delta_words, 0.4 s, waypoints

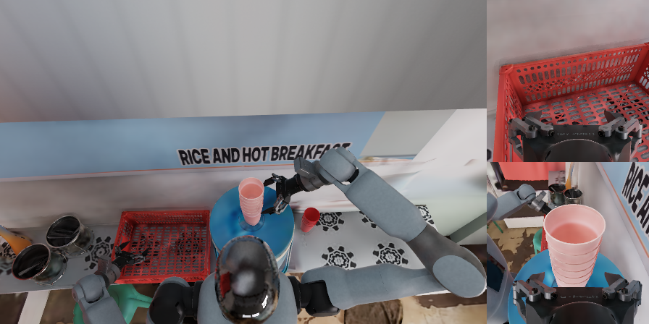R 53 838 414, -70 72 1, 2 1 100, 97. L -486 1245 391, 24 61 76, 95 -1 -30, 102. Camera 1395, -1 83 56, 100 1 0

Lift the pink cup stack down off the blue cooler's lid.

R left 22 down 30 near 3 tipright 1 close 17
